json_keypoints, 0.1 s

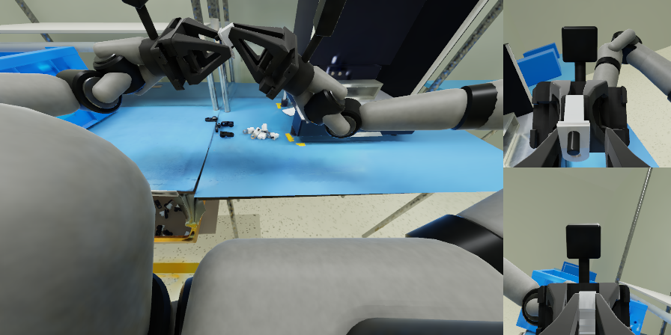R 365 80 270, -5 87 49, 95 -11 29, 9. L 367 101 254, -16 -98 14, -95 11 -30, 26. Base. Camera 62 60 296, 69 -1 -72, 0 -100 0
{"right": {"points": [371.6, -24.5, 210.6, 351.1, 81.3, 265.5, 379.0, 78.2, 274.1]}, "left": {"points": [386.8, 218.5, 237.1, 345.5, 103.9, 247.1, 389.4, 98.6, 261.0]}, "base": [0.0, 0.0, 0.000]}

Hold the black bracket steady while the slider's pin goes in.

{"right": {"points": [372.8, -32.4, 203.9, 360.0, 74.6, 257.8, 379.1, 72.3, 263.1]}, "left": {"points": [392.0, 241.9, 231.8, 353.4, 126.1, 239.6, 397.7, 121.7, 253.2]}}
